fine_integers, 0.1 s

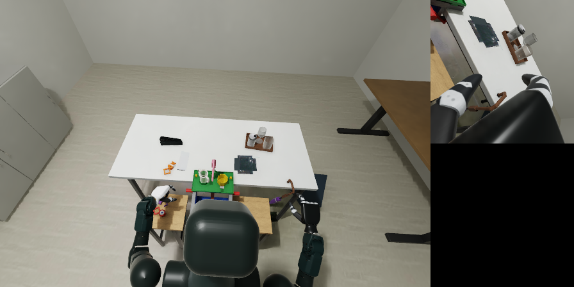R 393 -379 205, 84 39 -38, 53 -43 73, 50, tips 10 63 189, 26 129 188, 7 87 132, -14 98 127, -34 112 121. L 426 264 18, 21 -66 -72, 94 33 -2, 51, tips 9 92 188, -1 146 196, 15 94 146, 37 102 140, 57 114 132. Camera -41 1 1134, 62 4 -78, 10 -99 2
39266,-37924,20467,18875,15007,15787,4953,990,6288,18936,2578,12866,18789,710,8724,13152,-1445,9817,12678,-3374,11230,12110,42552,26440,1842,14138,20199,-5963,5138,890,9222,18823,-109,14608,19570,1524,9356,14572,3698,10227,13980,5718,11371,13155

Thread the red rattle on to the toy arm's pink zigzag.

39246,-37930,20154,18942,15085,15680,5426,984,6324,18933,2576,12858,18789,710,8724,13152,-1445,9817,12678,-3374,11230,12110,40890,28381,-886,14363,21083,-5172,5698,897,9262,18802,-100,14568,19571,1524,9356,14572,3698,10227,13979,5716,11370,13151
